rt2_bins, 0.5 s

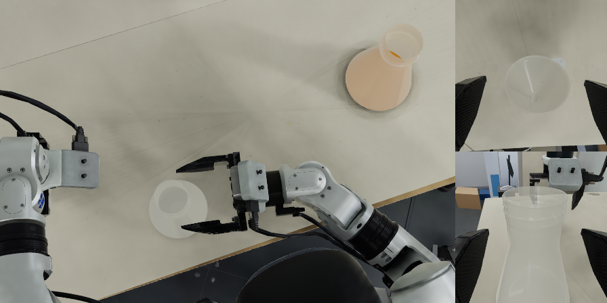R 233 58 101, 27 96 0, 96 -27 0, 73. L 345 248 48, 5 15 -99, -95 32 -1, 83. Camera 93 55 933, 21 -9 -97, -37 -93 0

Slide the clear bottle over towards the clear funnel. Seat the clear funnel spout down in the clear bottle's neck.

0 131 139 128 128 128 128 34 129 130 117 128 128 128 0
